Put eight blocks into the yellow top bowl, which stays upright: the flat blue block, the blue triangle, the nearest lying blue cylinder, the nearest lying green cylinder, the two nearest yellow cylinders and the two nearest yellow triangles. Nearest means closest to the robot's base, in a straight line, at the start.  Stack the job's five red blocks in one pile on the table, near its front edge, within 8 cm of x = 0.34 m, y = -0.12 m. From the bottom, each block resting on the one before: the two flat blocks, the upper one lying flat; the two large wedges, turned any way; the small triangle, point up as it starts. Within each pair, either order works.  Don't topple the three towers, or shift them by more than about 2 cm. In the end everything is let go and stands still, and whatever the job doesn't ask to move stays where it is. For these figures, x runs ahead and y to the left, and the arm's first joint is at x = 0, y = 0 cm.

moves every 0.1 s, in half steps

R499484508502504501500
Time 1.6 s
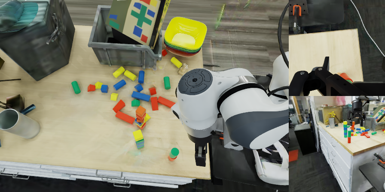C563 R550667282527594479478485404088e639559328

R494470517503506499500
R488464545506514501463
R482460573511522501463
R485466572511518501466
R487476582511522501475
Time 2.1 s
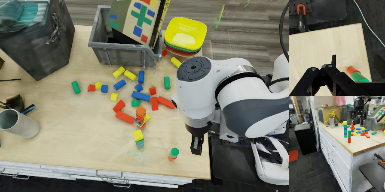C563 R547665289525595479470487406062e641559329

R486488588513526500485
R487494591516528499494
R487504597518532499500
R487510600518534499500
R491510588515530500500
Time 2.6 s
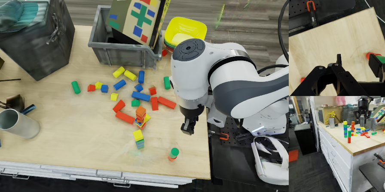C563 R544665304522596482454494411051e641559329

R488516589516534503500
R482520593517538506500
R487518577515532505500
R485520581515534505500
R483520587515536505500
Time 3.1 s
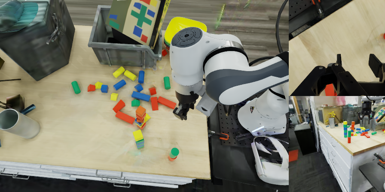C563 R540669317518597485437500422051e641559329

R486518575514530504500
R483520580515534505500
R480524588515538505500
R483520571514532504500
R483524580513534506500
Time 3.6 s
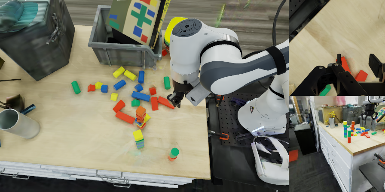C563 R537672330513599489422503437051e639559329

R481526586513536506500
R484522574511530505500
R483524580512532503500
R481526586514536504500
R483522576512532503500
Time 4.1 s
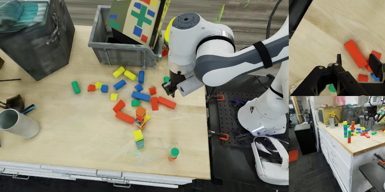C563 R534676343508599492411503454051e636558330

R481526581511532505500
R481530586511534505500
R481528581511532505500
R482536584511532505500
R481540586509532504500
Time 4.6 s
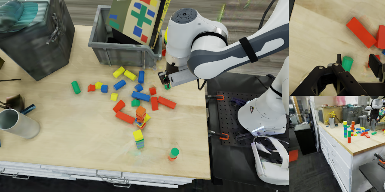C563 R531681356503600496404502473051e631558332

R479540585509530504500
R482542578507526503500
R484540565507522503500
R484536554505518502500
R484528545505516502500
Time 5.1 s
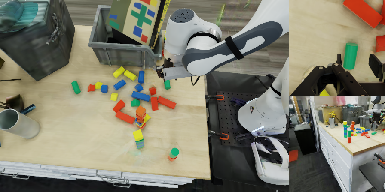C563 R529689367500600498401500487051e624559335

R485520537505512502500
R488516532506508501500
R490516526504506500500
R491516524504506500500
R491516524504506502500
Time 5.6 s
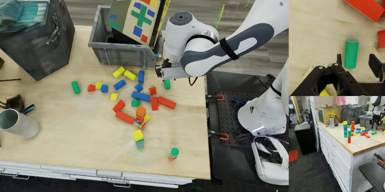C563 R528692369500600499400500491051e620560337

R491518524504506502500
R492516523504504502500
R495510522
R496506518
R496500518
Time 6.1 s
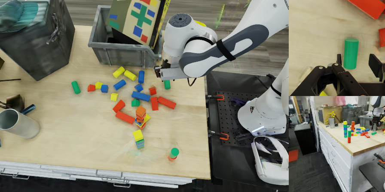C563 R527695370499600499400499493051e618560338

R497498516
R497498516
R497498516
R497498516
R497498516
R496498514
R497498512
R495500506
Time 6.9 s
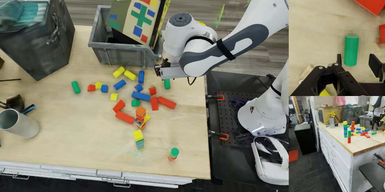C563 R527694372499600500400499493051e618560338

R497500503
hold
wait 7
R500516500
R501530498
R503544499
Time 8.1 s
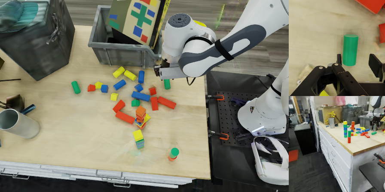C563 R527696373499600501400499493051e616561339

R505548498
R506544496
R508538497
R509530495
R509524495
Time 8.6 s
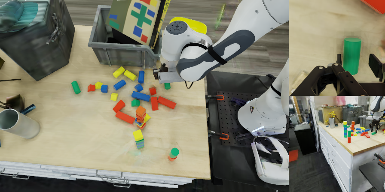C563 R526703373499600500400499493051e611562341

R509522495
R511516496
R511516496
R511516496
R511512496
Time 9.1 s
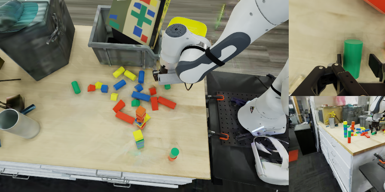C563 R526707373499600500400499493051e609563342

R511508496
R511504496
R511502496
R511500496
R508498497
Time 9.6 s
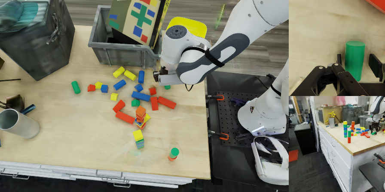C563 R527708372499600500400499493051e608563342

R505496498
R505496498
R505496498
R505496498500500500494
R505496498500500500494
R505496498
R505496498
